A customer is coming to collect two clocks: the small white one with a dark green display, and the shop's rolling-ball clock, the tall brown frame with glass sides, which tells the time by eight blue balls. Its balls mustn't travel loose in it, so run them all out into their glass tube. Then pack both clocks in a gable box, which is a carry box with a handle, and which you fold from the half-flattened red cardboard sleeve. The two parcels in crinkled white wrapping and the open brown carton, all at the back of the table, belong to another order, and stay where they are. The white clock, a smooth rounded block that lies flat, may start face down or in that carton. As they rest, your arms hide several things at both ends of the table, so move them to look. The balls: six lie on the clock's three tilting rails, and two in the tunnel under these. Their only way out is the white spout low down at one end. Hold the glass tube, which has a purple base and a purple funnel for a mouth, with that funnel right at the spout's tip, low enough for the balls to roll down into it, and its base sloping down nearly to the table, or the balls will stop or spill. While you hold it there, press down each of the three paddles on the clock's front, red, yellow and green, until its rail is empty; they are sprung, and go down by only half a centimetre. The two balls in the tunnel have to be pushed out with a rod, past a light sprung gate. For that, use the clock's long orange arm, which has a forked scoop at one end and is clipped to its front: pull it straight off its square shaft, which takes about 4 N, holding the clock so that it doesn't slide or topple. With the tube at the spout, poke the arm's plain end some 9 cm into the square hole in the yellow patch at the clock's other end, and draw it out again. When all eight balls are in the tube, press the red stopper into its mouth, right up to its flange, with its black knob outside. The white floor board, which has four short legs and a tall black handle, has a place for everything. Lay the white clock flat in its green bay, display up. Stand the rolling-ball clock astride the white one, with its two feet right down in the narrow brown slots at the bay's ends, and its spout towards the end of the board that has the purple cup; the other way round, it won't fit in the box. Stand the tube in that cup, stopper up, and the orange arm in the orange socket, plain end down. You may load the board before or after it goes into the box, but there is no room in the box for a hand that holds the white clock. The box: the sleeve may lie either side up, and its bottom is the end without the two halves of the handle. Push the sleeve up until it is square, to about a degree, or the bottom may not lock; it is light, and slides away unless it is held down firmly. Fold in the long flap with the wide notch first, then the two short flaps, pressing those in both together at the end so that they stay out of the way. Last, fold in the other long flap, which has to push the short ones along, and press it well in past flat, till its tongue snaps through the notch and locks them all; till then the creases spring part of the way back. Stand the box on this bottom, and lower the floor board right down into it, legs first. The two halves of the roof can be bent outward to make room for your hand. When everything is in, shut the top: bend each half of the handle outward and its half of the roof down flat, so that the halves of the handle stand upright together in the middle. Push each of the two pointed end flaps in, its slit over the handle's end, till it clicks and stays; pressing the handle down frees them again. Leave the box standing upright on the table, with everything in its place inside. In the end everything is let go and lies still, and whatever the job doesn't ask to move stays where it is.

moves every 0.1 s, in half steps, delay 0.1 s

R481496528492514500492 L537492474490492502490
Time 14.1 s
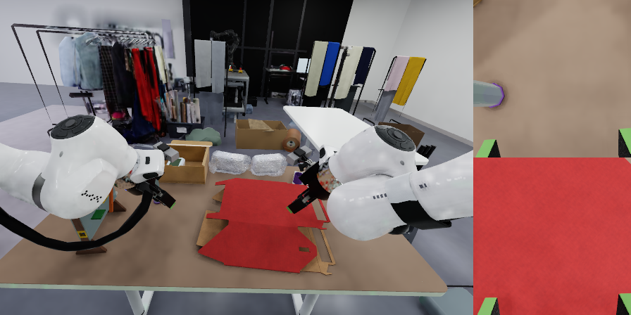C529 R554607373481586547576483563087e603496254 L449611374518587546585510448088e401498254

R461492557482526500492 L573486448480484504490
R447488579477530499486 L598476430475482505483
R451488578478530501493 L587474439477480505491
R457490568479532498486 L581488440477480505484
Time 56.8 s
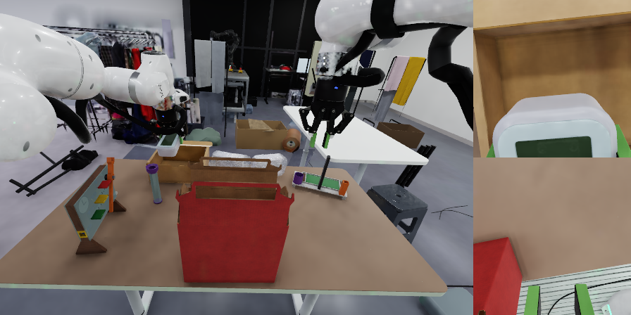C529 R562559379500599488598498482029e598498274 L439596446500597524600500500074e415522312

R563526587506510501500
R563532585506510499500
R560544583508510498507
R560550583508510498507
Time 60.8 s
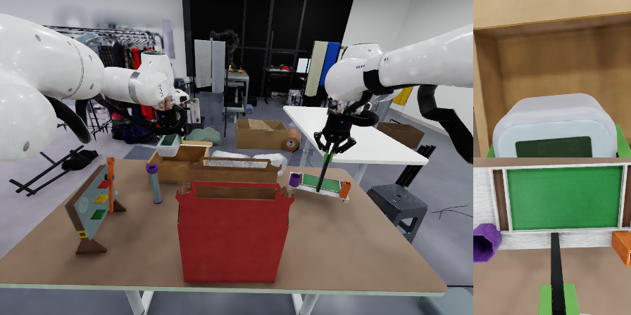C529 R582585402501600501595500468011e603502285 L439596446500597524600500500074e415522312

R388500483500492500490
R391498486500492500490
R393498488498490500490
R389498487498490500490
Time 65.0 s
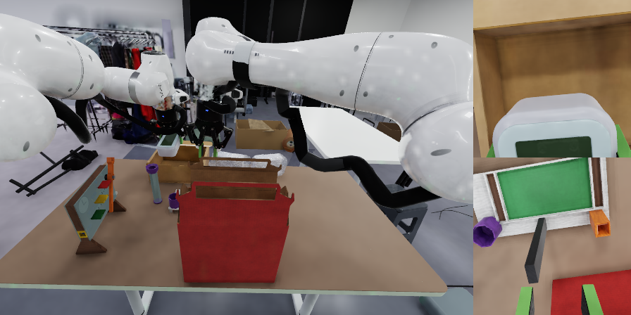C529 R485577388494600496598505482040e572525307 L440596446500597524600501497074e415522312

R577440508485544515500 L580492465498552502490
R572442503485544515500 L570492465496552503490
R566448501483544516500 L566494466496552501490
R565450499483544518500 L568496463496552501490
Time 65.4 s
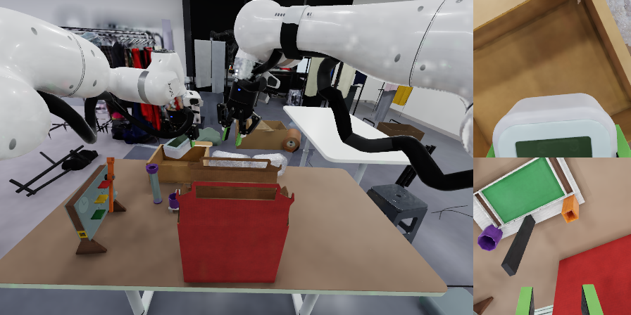C529 R501564391479597489586512450040e586515303 L455595439507597521592502461074e416521310

R554450493483544518500 L567498459496550503490
R549452488485546517500 L564502454496550503490
R545452482485546517500 L563504448496552503490
R543454483483546518500 L560506444496552501490
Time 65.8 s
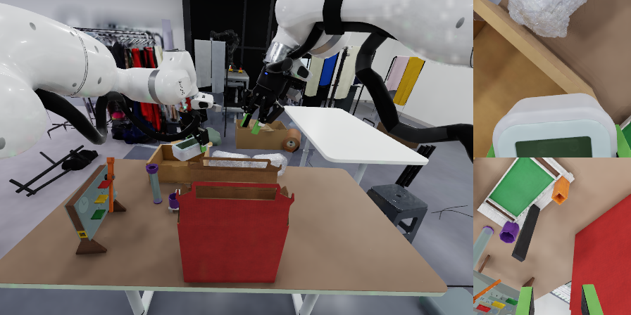C529 R513553390463592487562514423040e594507294 L469594431512598516570503429074e418520309

R543454483483548518500 L557508439496550503490
R542454485483546518500 L556510437496550503490
R543454483483546518500 L553512434496552503490
R543452481483546518500 L554514436496550503490
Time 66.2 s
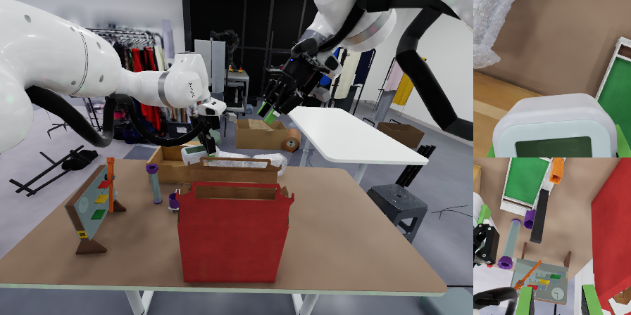C529 R523543387448585492530509405040e598500280 L481596419514599508538502407074e419518306

R540458485487542515500 L538526439498544502490
R534462485487538515500 L526538439498538502490
R520476490492526510500 L505550446498526500490
R513486495495514505500 L496552454498518500490
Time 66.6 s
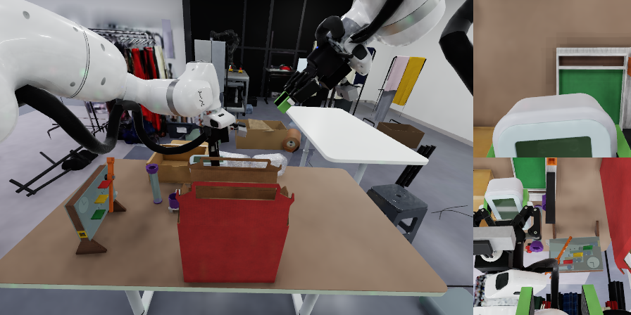C529 R531535384438578501501501400040e599497268 L489603407514599502508501400074e420516303

R500496498 L491538469500512500490
L496522480500508500490
L500504492
L499500496
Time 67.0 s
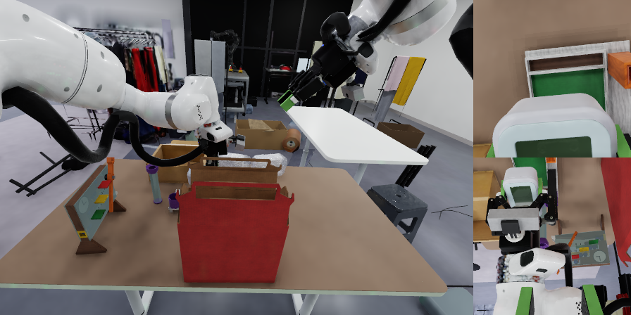C529 R532534384437577502496500400040e599497265 L488609401514599500499500400074e419514301

hold
L499500496
L499500496
hold
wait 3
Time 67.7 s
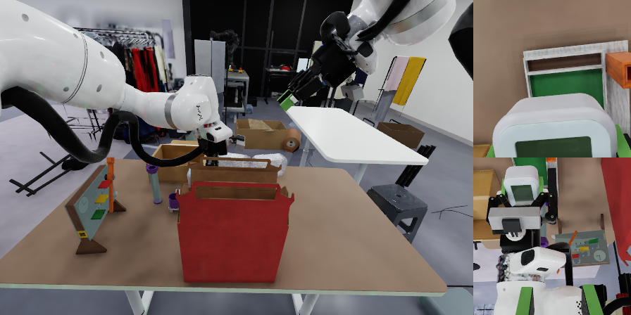C529 R531534384437577502496500400040e599497266 L488609401514599500499500400074e419514301

hold
hold
L499522496
L498544492
L498558490
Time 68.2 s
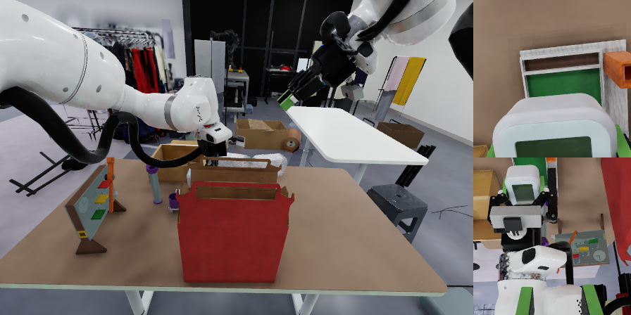C529 R531534384437577502496499400040e599497266 L488612400514599499499500400074e419514301

L501556494502498500490
L499542496
L500536498
L500526500
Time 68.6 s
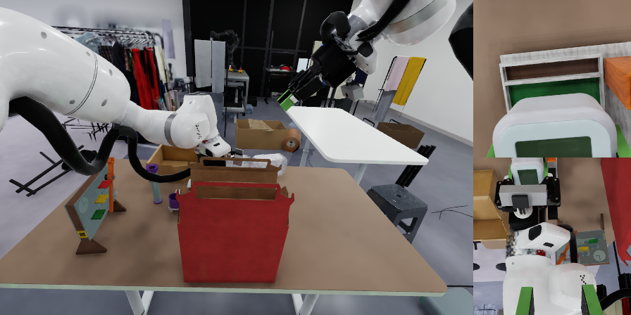C529 R531534384437577502496499400040e599497266 L487622398514599500500500400074e420515302

L500518502
L501510504
L501508504
L501508504
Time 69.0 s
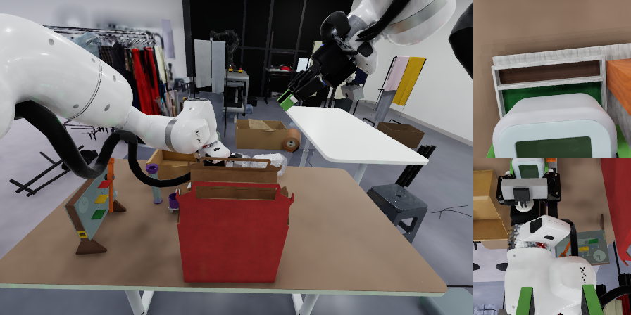C529 R531534384437577502496499400040e599497266 L487625398514599500500500400074e420516303

L502508502
L500506502502500502514
L500502502502500502514
L499500504500500502514
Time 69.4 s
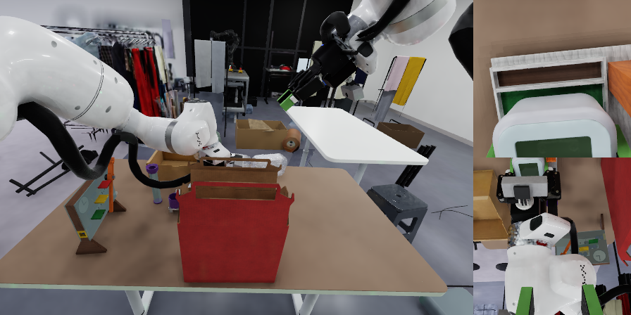C529 R531534384437577502496499400040e599497266 L487626398514599500500500400077e420516303

L498500502500500502507
hold
L500504502
L500504502
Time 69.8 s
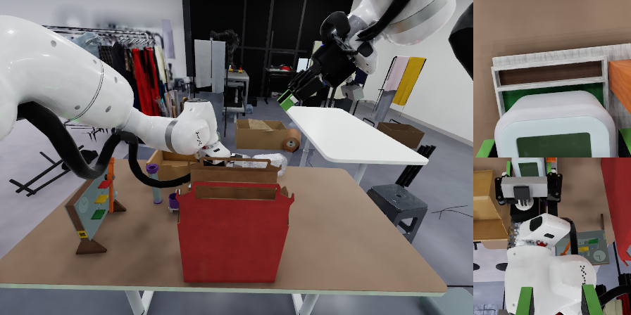C529 R531534384437577502496499400040e599497266 L487626398513599500500500400088e420516303

L500504502
hold
hold
hold
hold
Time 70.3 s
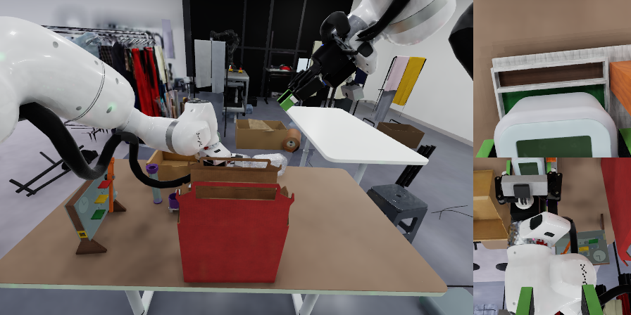C529 R531534384437577502496499400040e599497266 L487626398513599501500501400088e420516303

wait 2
L498468502
L499438506
L499408506
L499406504
L500404508
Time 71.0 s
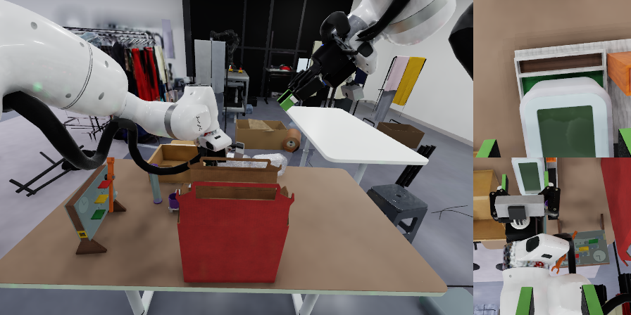C529 R531534384437577502496499400040e599497266 L487613400513599501500501400088e420514300

L500394510
L500386510
L500388508
L484406499499488496500
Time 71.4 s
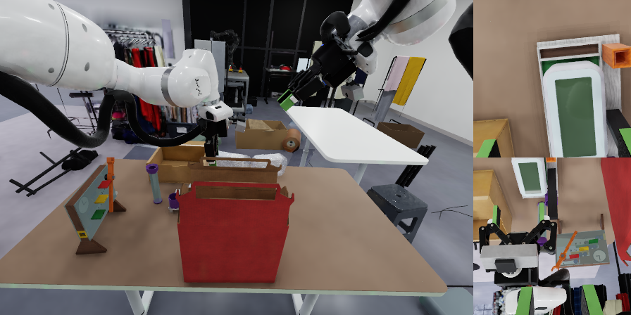C529 R531534384437577502496499400040e599497266 L487591403513599502500502400088e419511297

L468420492501478496500
L435446475505462493495
L418464460507448492495
L402482451510440490493
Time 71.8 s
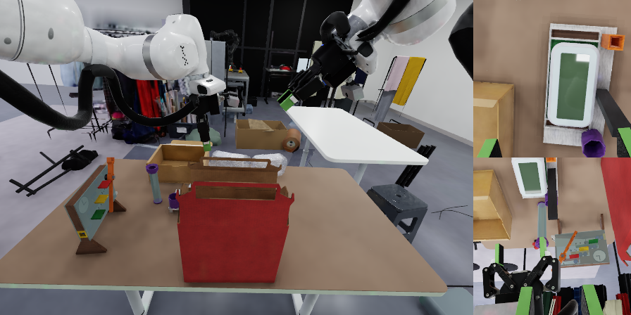C529 R531534384437577502496499400040e599497266 L478575401515599507522503403084e415507289

L401486449512438489500
L400486452512438489493
L398486452511438492500
L399490450509440492494
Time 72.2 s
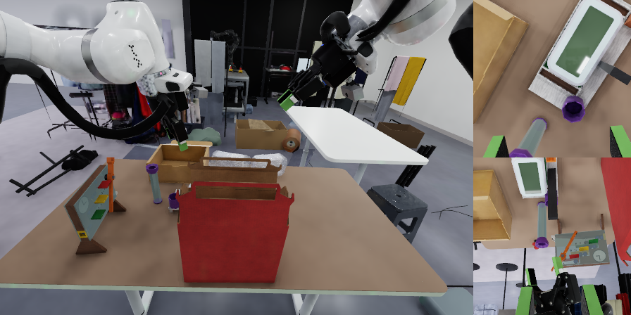C529 R531534384437577502496499400040e599497266 L457571392515596521564507423076e406499265

L401494447511440492500
L404502443511444492494
L405506438509448494500
L410514433507454496492
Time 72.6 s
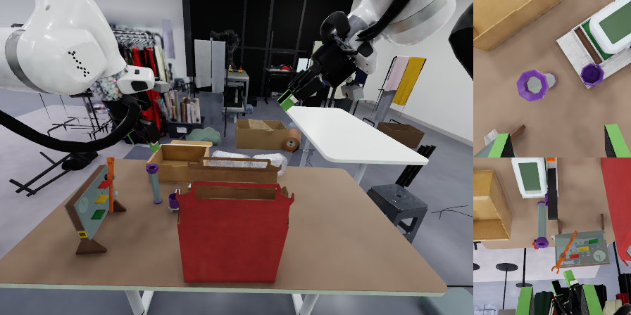C529 R531534384437577502496499400040e599497266 L437570382510594533591505458070e402499244

L412518433507456496500
L411526429509456494493
L411526429509458494500
L420522433507462496493
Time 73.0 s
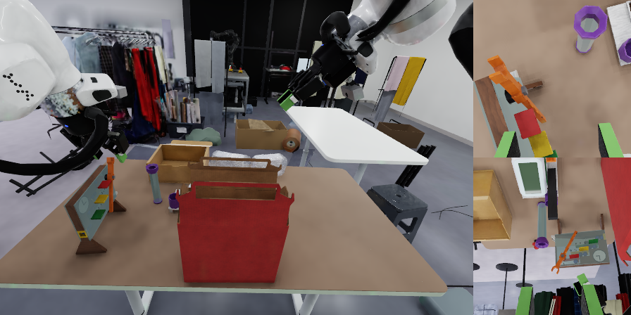C529 R531534384437577502496499400040e599497266 L419573368502592539599503490061e403504224

L430520439505466497500
L455514460504478497500e512528452
L474512475502488498500e502518473
L494504491
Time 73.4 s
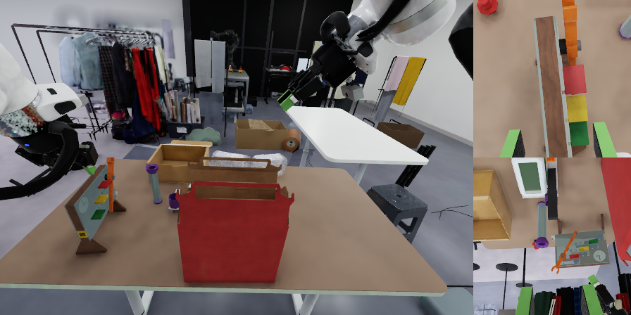C529 R531534384437577502496499400040e599497266 L406576358495590542599500511056e407512211

L497502496
hold
hold
hold
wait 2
